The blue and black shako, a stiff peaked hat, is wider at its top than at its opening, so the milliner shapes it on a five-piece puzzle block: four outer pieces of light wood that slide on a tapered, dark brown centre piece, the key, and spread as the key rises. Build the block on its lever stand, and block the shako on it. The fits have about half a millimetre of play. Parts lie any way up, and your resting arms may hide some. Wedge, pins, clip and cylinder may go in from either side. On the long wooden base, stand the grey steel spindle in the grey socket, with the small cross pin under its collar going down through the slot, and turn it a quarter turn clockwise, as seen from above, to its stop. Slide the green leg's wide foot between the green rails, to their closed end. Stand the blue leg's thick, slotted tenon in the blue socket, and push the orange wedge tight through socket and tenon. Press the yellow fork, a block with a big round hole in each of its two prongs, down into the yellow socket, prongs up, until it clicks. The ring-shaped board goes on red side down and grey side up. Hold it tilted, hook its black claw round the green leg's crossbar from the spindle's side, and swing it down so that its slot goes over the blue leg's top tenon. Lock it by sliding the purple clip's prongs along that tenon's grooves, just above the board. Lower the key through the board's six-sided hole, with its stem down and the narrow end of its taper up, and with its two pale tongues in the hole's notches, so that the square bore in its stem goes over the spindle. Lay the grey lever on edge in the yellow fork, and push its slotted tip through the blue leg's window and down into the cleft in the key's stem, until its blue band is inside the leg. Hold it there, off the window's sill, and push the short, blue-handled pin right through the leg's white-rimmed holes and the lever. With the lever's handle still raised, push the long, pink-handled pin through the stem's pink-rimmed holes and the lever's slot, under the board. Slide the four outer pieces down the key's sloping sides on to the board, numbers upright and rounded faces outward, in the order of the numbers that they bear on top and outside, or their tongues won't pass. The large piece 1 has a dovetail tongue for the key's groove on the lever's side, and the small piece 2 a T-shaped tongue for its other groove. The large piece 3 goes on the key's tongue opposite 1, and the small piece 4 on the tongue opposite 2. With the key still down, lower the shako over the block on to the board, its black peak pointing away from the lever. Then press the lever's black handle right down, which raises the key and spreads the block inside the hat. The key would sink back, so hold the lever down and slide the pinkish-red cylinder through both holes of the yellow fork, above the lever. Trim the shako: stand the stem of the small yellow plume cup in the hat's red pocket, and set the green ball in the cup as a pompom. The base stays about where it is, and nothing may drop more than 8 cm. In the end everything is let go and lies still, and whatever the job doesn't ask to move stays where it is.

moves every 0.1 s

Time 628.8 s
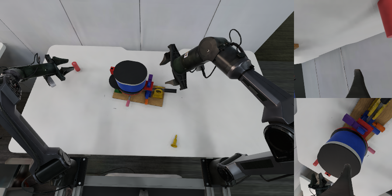C564 R520622335454585525529541413071 L397662376562548562436484575050

L476509500493492494500
L477509500493493495500
L482507500495495496500
L485506500496495497500
